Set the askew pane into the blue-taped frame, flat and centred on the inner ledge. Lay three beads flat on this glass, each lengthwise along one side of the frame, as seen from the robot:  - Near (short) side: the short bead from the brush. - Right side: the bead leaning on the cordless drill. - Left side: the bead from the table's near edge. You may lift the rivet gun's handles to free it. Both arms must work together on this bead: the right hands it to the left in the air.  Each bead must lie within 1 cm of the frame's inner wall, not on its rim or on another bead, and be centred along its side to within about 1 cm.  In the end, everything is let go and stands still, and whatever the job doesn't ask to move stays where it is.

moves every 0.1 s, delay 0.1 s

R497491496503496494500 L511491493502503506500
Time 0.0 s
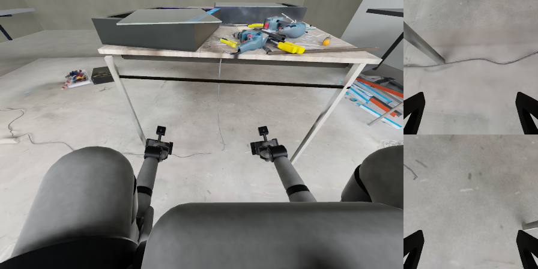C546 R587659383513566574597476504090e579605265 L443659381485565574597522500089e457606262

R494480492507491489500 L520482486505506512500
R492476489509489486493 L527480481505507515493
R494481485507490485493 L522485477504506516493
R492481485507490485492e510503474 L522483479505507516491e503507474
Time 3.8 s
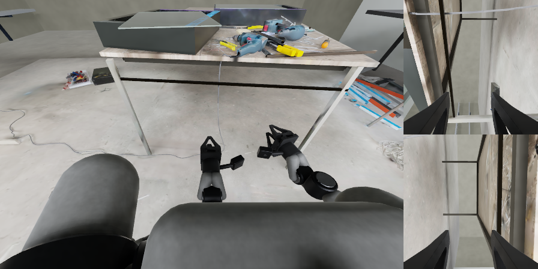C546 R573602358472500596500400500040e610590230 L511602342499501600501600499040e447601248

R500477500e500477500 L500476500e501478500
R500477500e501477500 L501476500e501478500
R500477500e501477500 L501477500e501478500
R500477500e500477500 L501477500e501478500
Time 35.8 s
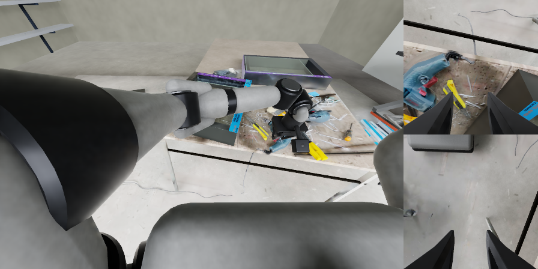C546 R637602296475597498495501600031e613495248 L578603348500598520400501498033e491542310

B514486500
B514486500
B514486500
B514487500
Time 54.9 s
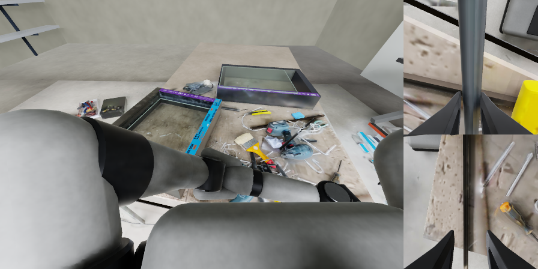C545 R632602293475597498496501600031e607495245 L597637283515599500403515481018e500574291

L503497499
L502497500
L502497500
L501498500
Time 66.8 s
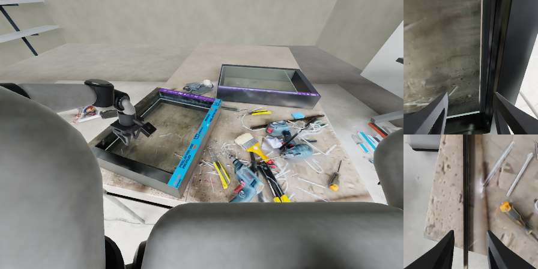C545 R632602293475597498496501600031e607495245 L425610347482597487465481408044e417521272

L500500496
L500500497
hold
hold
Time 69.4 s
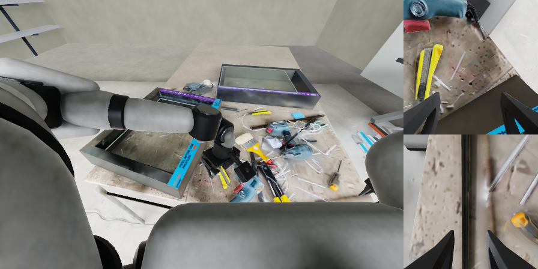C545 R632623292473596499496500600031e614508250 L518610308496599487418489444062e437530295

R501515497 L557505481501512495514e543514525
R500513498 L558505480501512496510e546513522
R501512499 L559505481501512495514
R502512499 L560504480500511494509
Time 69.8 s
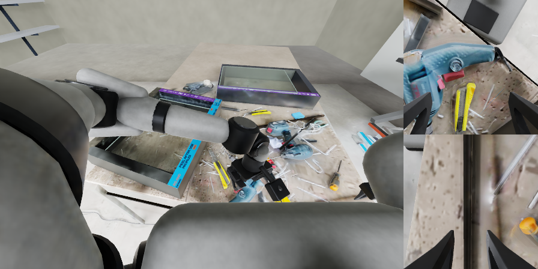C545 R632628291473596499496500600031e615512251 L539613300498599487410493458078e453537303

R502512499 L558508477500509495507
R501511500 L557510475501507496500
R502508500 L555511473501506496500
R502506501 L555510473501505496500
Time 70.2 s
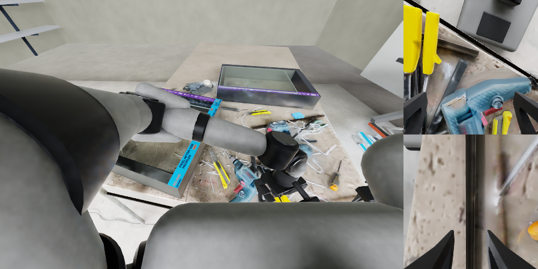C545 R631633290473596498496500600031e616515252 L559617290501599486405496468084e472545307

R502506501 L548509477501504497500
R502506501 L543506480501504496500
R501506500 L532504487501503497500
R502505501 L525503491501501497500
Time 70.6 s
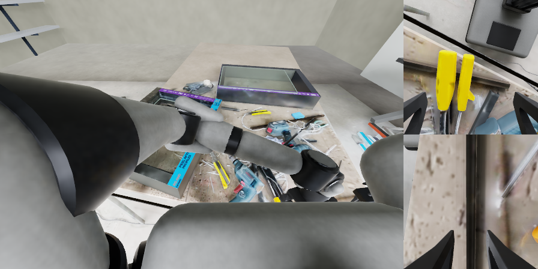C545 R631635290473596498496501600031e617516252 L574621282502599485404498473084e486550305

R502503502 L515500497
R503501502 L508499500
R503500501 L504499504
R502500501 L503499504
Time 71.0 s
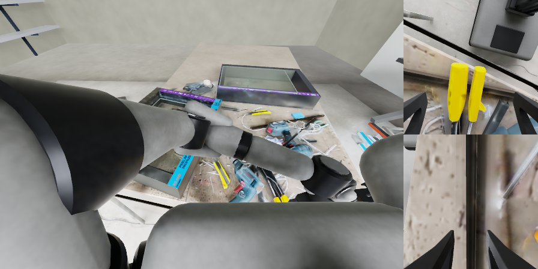C545 R632636290473596499496500600031e617517253 L577622279503599485403499474084e490551304

L503499504
L504499504
L502499503
L501499502
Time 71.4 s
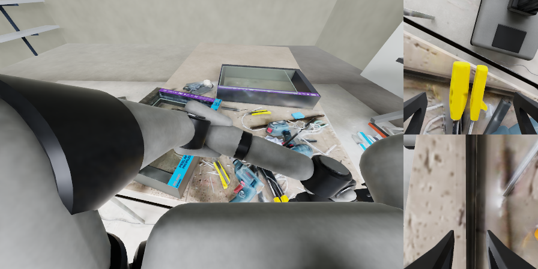C545 R632636290473596499496500600031e617517253 L578622280504599486404500473084e490551304

hold
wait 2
R500504500 L500512502500505500500
R500508501500501499500 L499525504500510500500
R500507500 L498521503500507501500
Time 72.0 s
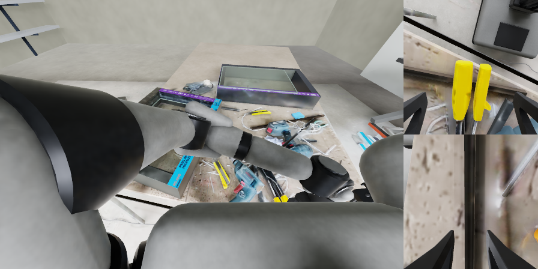C545 R632638291474597499497500600031e618518253 L578626281503599486402500480084e490552304

R500506500 L499516502500505500500
R500506500 L501516501500506499500
R501506500 L499518501500506500500
R501506499 L499515500499503500500
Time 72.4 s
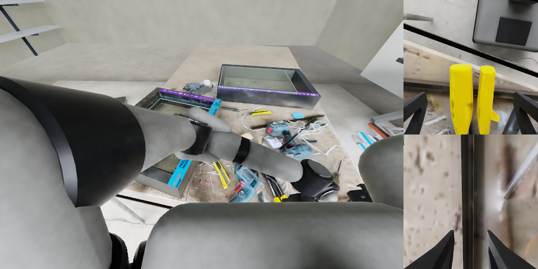C545 R632640291474597499497500600031e618521253 L577634283502599487401500486084e491555303

R502506500 L502511499
R501506500 L501509498
R501503500 L500505498
R501502500 L501503499
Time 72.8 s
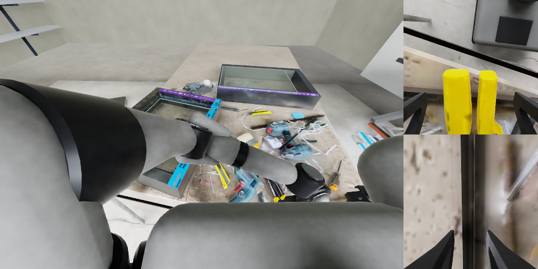C545 R632643291474597499497500600031e619523254 L577638283502599486401500487084e491557302

R502502500 L501505499
R502503499 L500507499
R501504499 L500507498
R502503500 L501505499
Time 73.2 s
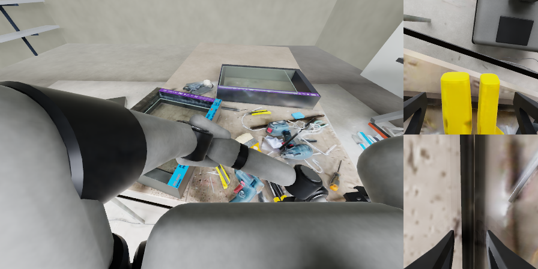C545 R632644291474597499497500600031e619524254 L577641283502599486401500487084e492558302

R501501500500500500470 L501502498500501500460
R501499499500500500470 L501500499500501500460
R501499499500500500484 L501499499500500500460
R501499500500501500490 L500499499500500500460
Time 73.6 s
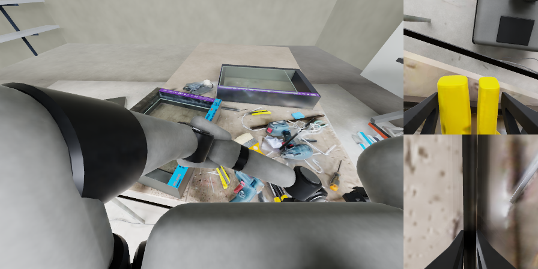C545 R632645291474597499497500600012e619524254 L577641283502599486401500487059e492558302

R502498500500501500490 L500499499500500500460
R501499499500500500490 L500499499500501500460
R501499499
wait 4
L500497500499500500490
L500494499498500500490
L500492500497500500490
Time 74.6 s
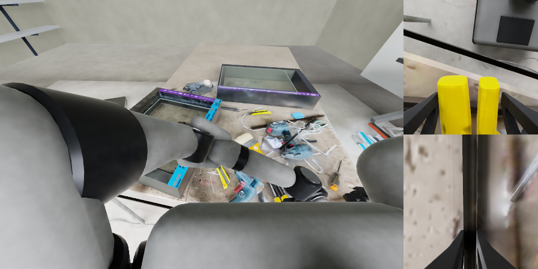C545 R632645291474597499497500600012e619524254 L577641282502599486401501488059e492559302

L501490500496499499490
R500498492 L501492499497499500490
R500498483 L500495499
R499498474 L500496500
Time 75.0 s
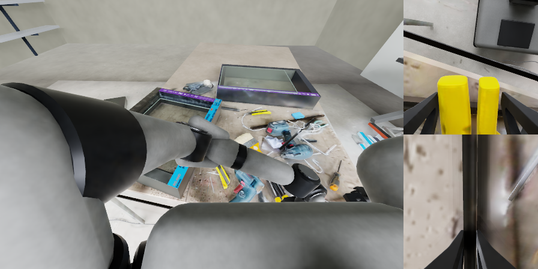C545 R633645289475597501498499600012e619524254 L578640282503599483401501488059e491559302

R499498473 L500496500
R497497475 L500496500
R496497477 L501496500
R496498485 L501497500
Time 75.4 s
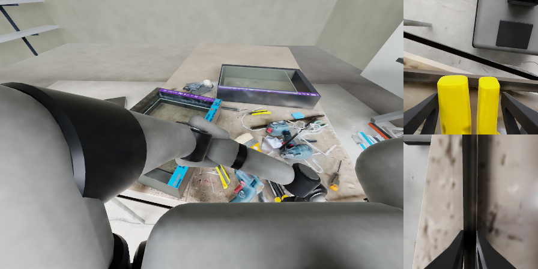C545 R634644279476597500498499600012e618521253 L577640282503598483401500487059e491558302

R496498487 L501497501
R496498487 L501498500
R496498484 L501498500
R495498489
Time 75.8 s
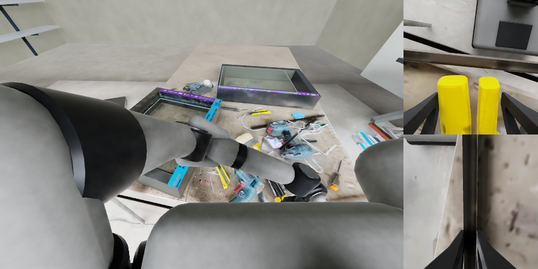C545 R634644274476597500498500600012e618520253 L577639282502598482401500487059e491558302

R495498495 L501502500
R495499497 L501505500502500500490
R495499498 L500506500
R495499498 L499507500502500500490
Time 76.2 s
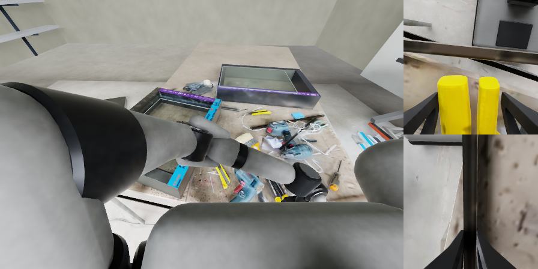C545 R634644274476597500498499600012e618520252 L577640282502599483401500488059e492558302

R495499498 L499509500502500500490
R495499498 L500509500
R497499498 L500507500502500499519
R498499498 L500504500501500499519
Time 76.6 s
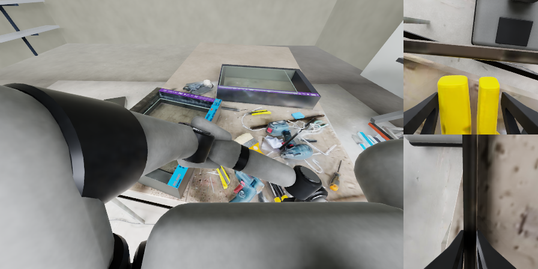C545 R633644273475597500497500600012e618520252 L577642283502599485401500488067e492559301

L500503500501500500518
L499503500
L498503500
L497504501
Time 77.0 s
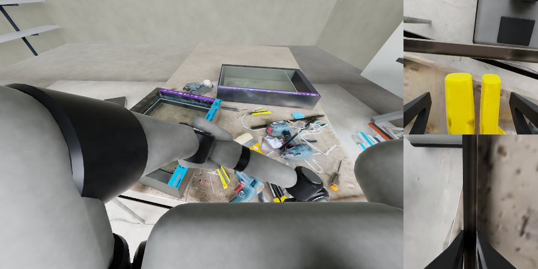C545 R633644273475597499497500600012e618520252 L578642282502599486401500488076e493559301

L499502500
hold
hold
hold
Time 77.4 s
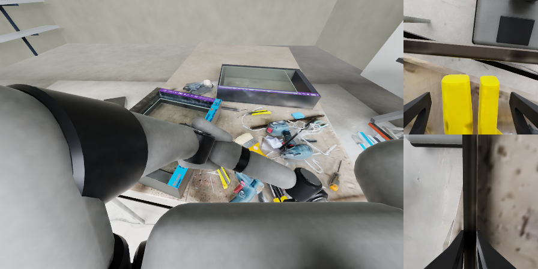C545 R633644273475597499497500600012e617519252 L578642282502599486401500488076e492559301

hold
R501493500 L500492501
R500487501 L500484500
R500481501 L498470501
R500478504 L497460505
R500473506 L489457514
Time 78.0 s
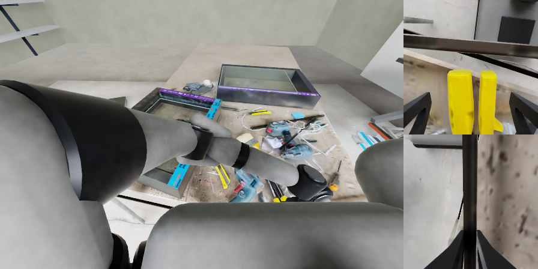C545 R632638272474597499496500600012e616515252 L578633282504599486401502488076e490555303

R498470507 L482456521
R496467510 L474458527500498502500
R494465512 L469461528
R490466514 L464471526499491501496
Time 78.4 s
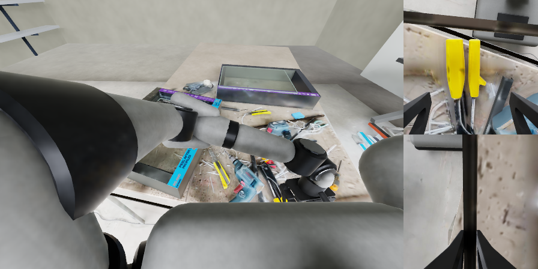C545 R630627275474597499497500600012e612506250 L570617291504599486401502487076e480546307

R488468516 L462479525499483501500
R483477523 L459486523499480500491
R480484528 L459487524499481499494
R475490535 L459488525499481499492
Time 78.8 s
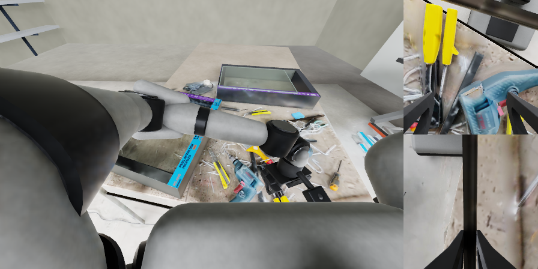C545 R622619282474596498497501600012e608498248 L555611300507599486407502463067e463541306

R471493536 L458489525499480500495
R470494538 L459488524499480499492
R469494538 L459487524499481499495
R466495539501499500490 L459488524499480499492
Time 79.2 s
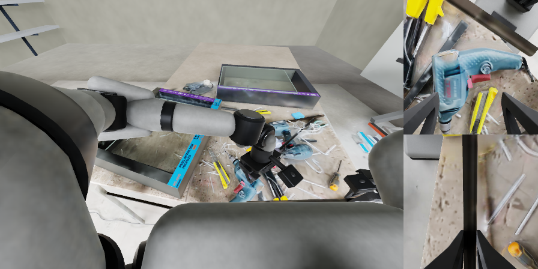C545 R611617295475597499497501600012e609498247 L539607309512598487420502440058e447538302

R466495539 L459489523499480499495
R466495539 L459489523499481499492
R466496537 L459490523499481499495e470485479
R465496537 L462492521499480498493e474486480
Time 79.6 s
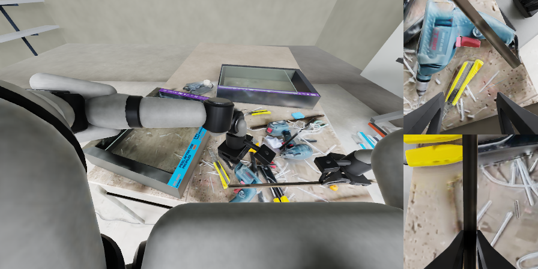C545 R596616311476597499496500600012e613504250 L521604320517598490442501418047e434533294

R464495538 L464492521499480499500
R463495538501499501490 L468492521500481499500
R463495537 L470494519499481499500
R463496535 L471498515498481498500
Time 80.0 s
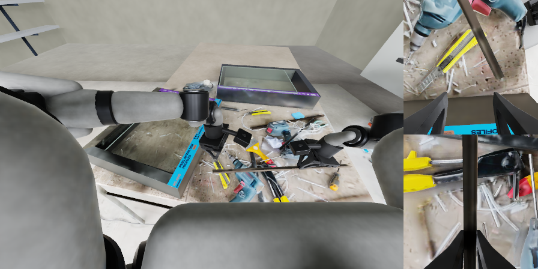C545 R585615324476597500496499600012e617514254 L509602327519598494464502407044e427531288

R464497534 L471497517499481498500
R465498532 L472498517499482498494
R466497530 L473498517499482499494
R472497525e496534520 L477498514499484499495e494495493
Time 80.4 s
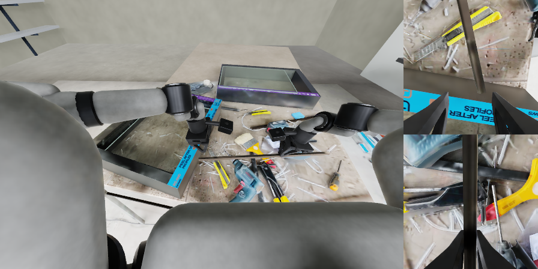C545 R572614336476597499495499600012e619530260 L498602334522598499489501401038e422531284

R476497523500499502490e493524520 L479498512499486499500e495495494
R483493522 L484497510499490499500
R486489523 L489495510500493499500
R492495511 L495499503499496499500
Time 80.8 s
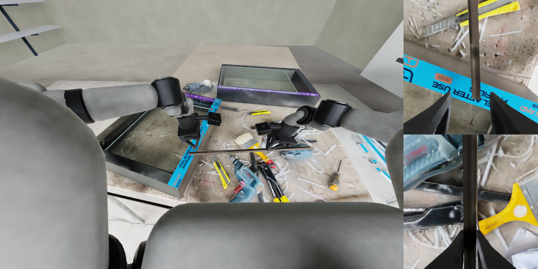C545 R564614342475597499493500600012e618540266 L491602339523597501504500400037e420531282

R499497506
R502497503 L501497501
R502497502 L501497501
R502497502 L501497501
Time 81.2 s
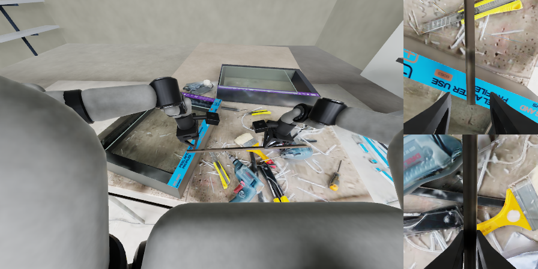C545 R563614343474597499493499600012e617542267 L491602339523597501505500400037e420531282

R502497503 L500497501
R502497502 L500498501
R501498501
hold
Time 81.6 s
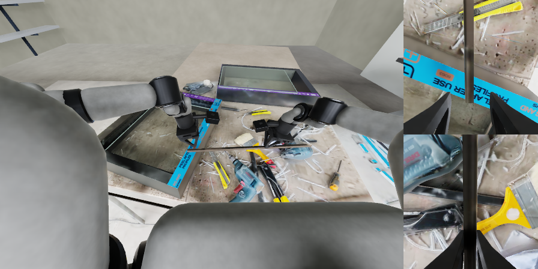C545 R564614344475597499494500600012e617542267 L491602339523597501505500400037e421532283

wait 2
L515503501
L529508502
L532508500
L532509499
L528511501
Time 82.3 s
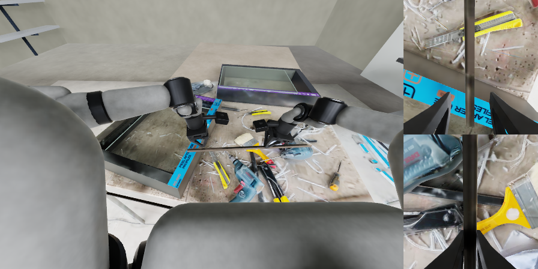C545 R564614344475597499494500600012e617542267 L501604340524597501506500400037e426537289

L529510501
L523510500
L516511501
L511512499
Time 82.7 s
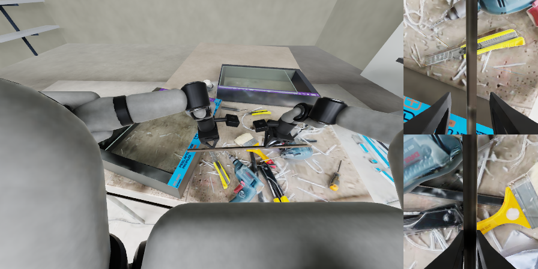C545 R564614344475597499494500600012e617542267 L509608341524597501506500400037e432542294

L509510499
L506508500
L504508500
L503509499
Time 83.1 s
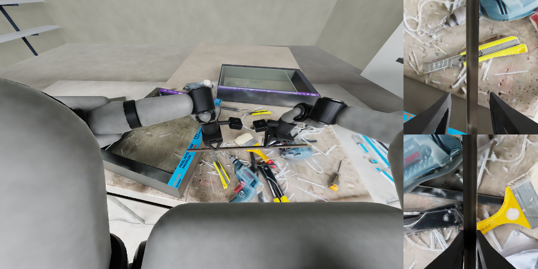C545 R564614344475597499494500600012e617542267 L512612341524597501506499400037e434545296

L503509499
L504508499
L503506499
L502503499501501501463
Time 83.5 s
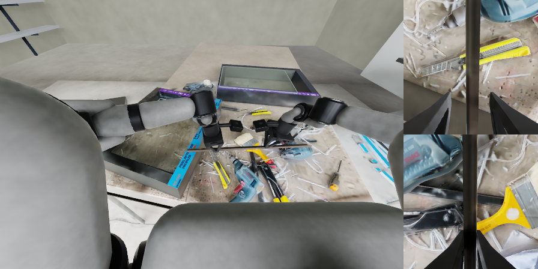C545 R564614344475597499494500600012e617542267 L513614341524597501506499400037e435546296

L501502499501501501463
L501501500501501500477
L500500500501500500489
L500500500501500501489
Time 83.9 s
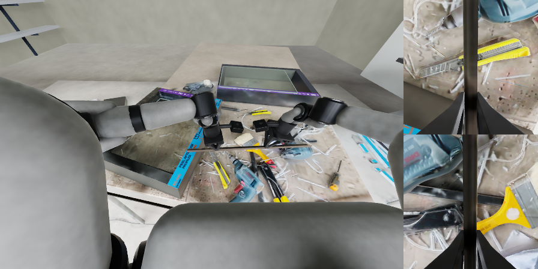C545 R564614344475597499494499600012e617542267 L513614341524597501506499400011e435547296

L501500500501500500489
hold
hold
hold
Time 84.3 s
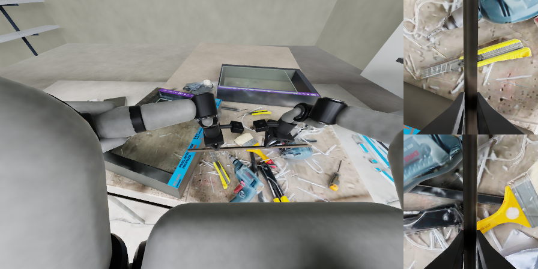C545 R564614344475597499494499600012e617542267 L513614341524597502506500400011e435547296

hold
R499499500500500500523
R499499500500500500523
R500499500500500500519
L500498500
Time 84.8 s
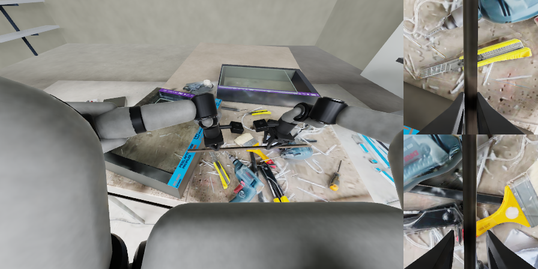C545 R564614344475597499494499600033e617542267 L513615341524597502506500400011e435547296

L500498500
L500498500
hold
R502492500
R504485500
R507473501
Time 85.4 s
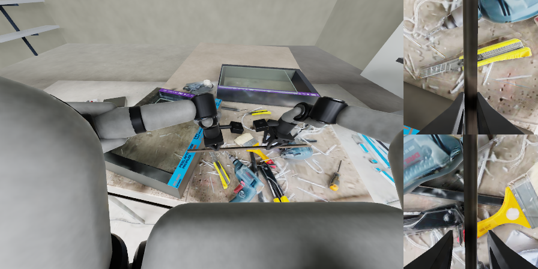C545 R564612344474597498495500600033e617540267 L513615341524597502506500400011e435547296

R509466502
R509475503502498498500 L493499503499499500490
R507487503502496498500 L486498507499498500490
R507493503502493498500 L472497513499496501490
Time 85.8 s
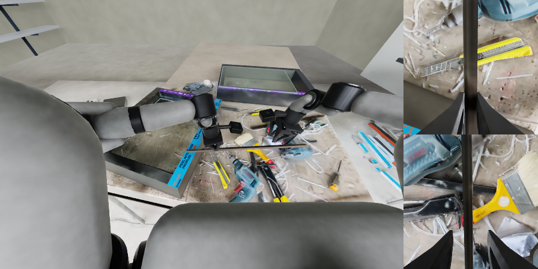C545 R567602345475597499491498600033e618534265 L510615342523597502507500400011e433546294

R511493505503492497500 L463496518499494500490
R517491508504491496500 L452495523500492500490
R519491508504490495500e499488498 L447495524499491500490
R520491510505488495500 L444497523498490501490
